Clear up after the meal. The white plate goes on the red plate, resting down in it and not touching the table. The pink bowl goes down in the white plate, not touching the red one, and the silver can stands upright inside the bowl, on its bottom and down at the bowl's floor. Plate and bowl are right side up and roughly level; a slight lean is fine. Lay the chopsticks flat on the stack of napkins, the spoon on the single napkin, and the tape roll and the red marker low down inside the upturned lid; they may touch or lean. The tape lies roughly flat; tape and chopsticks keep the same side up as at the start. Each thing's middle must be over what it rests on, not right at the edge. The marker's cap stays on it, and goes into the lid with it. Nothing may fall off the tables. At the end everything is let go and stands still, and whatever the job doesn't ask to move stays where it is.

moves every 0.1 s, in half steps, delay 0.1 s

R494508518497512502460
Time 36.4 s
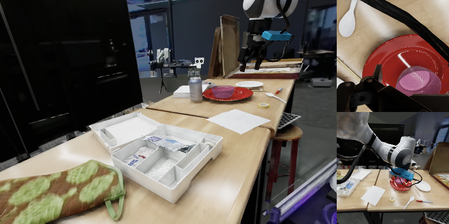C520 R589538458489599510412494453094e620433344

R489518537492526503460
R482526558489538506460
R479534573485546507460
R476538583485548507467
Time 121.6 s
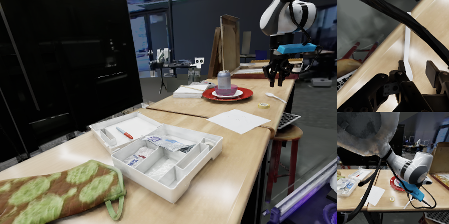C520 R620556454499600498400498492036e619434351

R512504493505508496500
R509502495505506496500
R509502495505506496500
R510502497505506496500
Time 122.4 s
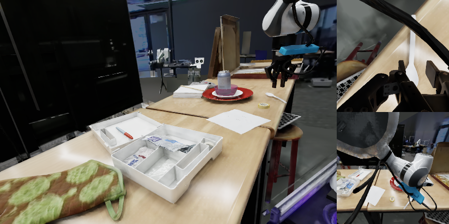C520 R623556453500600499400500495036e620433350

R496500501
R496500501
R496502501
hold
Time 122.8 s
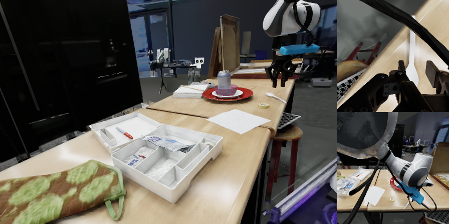C520 R623556453500600500400500495036e620433350

hold
hold
hold
R497522500500498500500
R496542498500494500500
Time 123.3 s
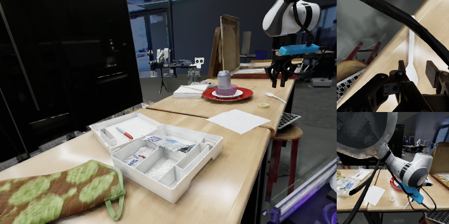C520 R622556453500600500400500495036e620433350

R496560498
R498574501
R501568504
R501558507
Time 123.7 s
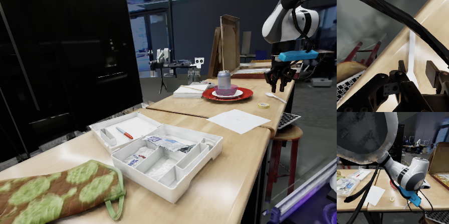C520 R622563452501600501400501495036e619434352

R501542507
R499528508
R498520507
R498518507
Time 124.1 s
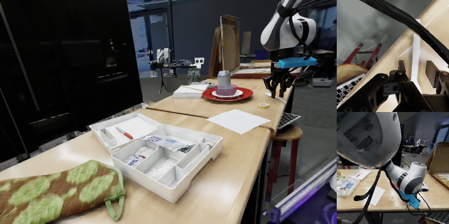C520 R622569452502600500400502495036e618435357

R498514507500496503464
R498512504500496503464
R498510504500496503468
R498510504498496504479
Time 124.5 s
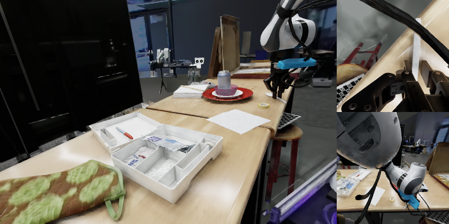C520 R622569452502600501400502494016e618435358

R498510504498496504490
R498510504498496504492
R501510504498496501492
R501510504498498501492
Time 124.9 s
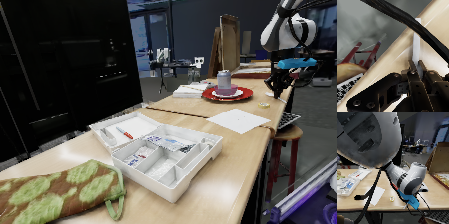C520 R622569452500600501400500493009e618435358

R501510504
R501508504
R501508504
R501508504
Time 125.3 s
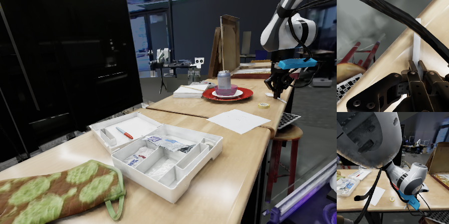C520 R622569452500600501400500493008e618435357

R501484504
R501460504
R501438504
R500416500
R501424494
R503442490
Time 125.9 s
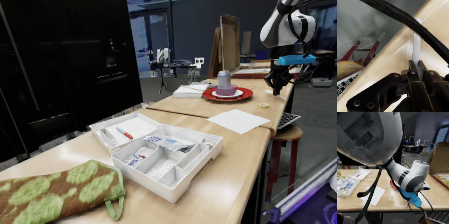C520 R621565454499600501400499492009e618434356

R503462488
R504476486
R504482486
R506482488
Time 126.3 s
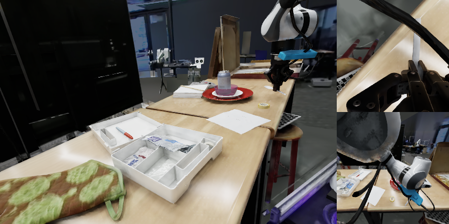C520 R621561454499600501400499492009e619434353

R503482490
R502484493
R500490497
R499496498
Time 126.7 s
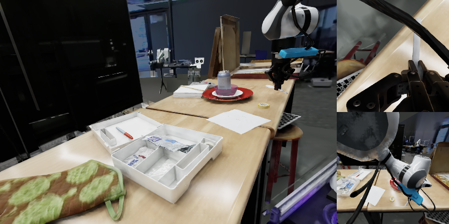C520 R622559453500600500400500492009e619434351

hold
R500504500
R500504500
R500504500
R500504500
R502504499
R503504500
R503504500
R503504500
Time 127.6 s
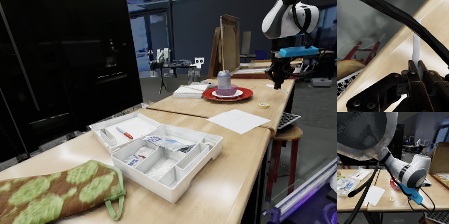C520 R621558453500600500400500493009e620433350

R501504502
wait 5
R501500504
R501498504
R478500485
R454500468
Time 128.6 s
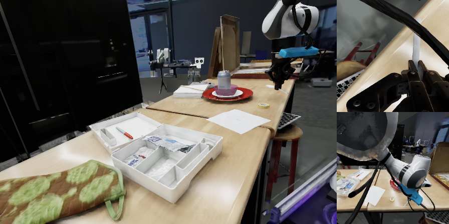C520 R622559452500600499400500493009e619433351

R451500465
R440496450
R433492441
R422490431
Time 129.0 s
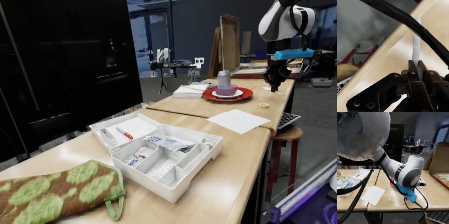C520 R615560449501600498400501493009e619433349

R434490440
R433490438
R433490435
R424492430
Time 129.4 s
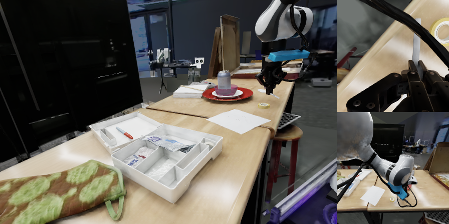C520 R605560441501600498400501493009e619433343

R435492441
R434492440
R432492437
R425492432
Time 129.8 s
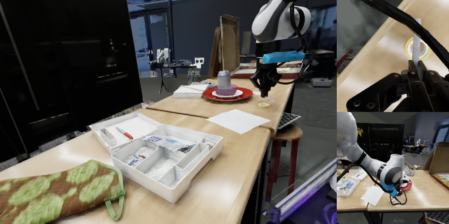C520 R596560434501600498400501493009e620432337

R435492441
R433492438
R429492436504502505492
R421494430502502506492
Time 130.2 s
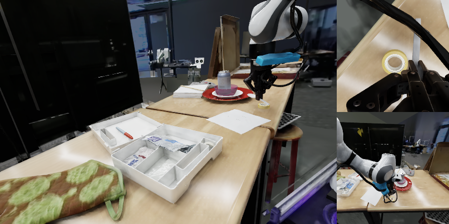C520 R587560426503600499400503492009e620432333

R431494440502502506492
R430494438502502506492
R429494436502502506492
R421494430501502507492
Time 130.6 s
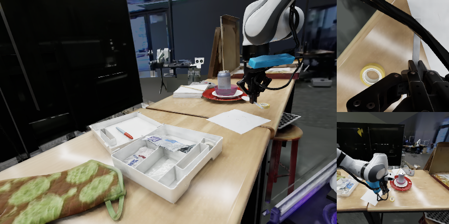C520 R576561418503600500400503492009e621433329

R434494440501502507492
R433496438502502506492
R434500440502502506492
R433502438501502507492
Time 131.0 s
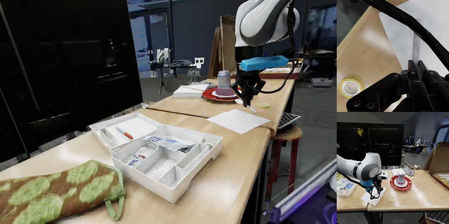C520 R568561411503600500400503492009e621433327

R438502442499502506492
R457500455
R471510470
R480518478
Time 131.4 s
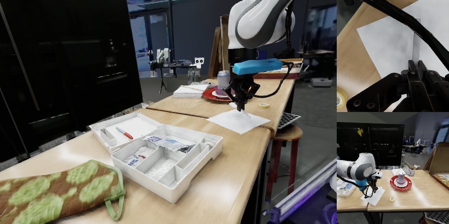C520 R560562405502600500400502492009e620433326

R485524481
R485528481
R483526482
R482524484
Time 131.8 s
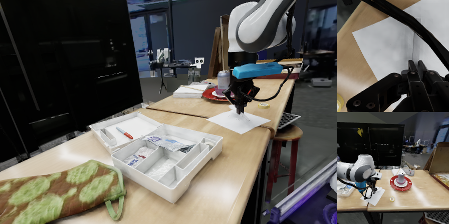C520 R560564404502600501400502492009e620433327

R482522484
R482522484
R482518484
R485512484
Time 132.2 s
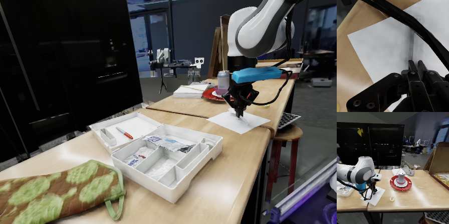C520 R559568404502600501400502492009e618433330

R486506486
R487504487
R487502487
R487502487
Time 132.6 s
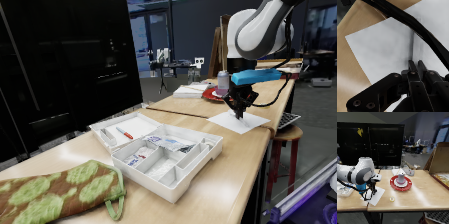C520 R559569403502600500400502492009e617432331

R490502487
R494500492
hold
hold
